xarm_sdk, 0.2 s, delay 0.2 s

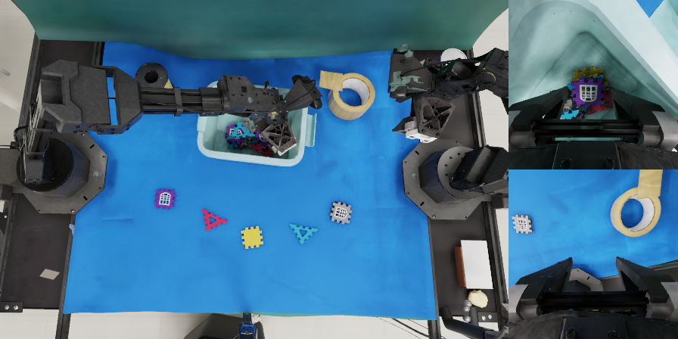R 104 -294 190, 4 22 -97, 98 -18 0, 60. L 110 -33 38, 5 -7 -100, -82 -58 0, 61. Camera -158 20 819, 21 -2 -98, 1 -100 2
right.set_servo_cartesian([103.9, -294.1, 189.8, 179.9, -12.9, 79.7])
right.set_gripper_position(842)
left.set_servo_cartesian([109.6, -32.7, 38.3, -179.8, -4.8, -54.9])
left.set_gripper_position(850)

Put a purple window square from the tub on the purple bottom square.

right.set_servo_cartesian([103.8, -294.3, 189.7, 180.0, -12.8, 79.7])
right.set_gripper_position(850)
left.set_servo_cartesian([109.8, -30.2, 34.9, -179.7, -4.0, -54.9])
left.set_gripper_position(842)
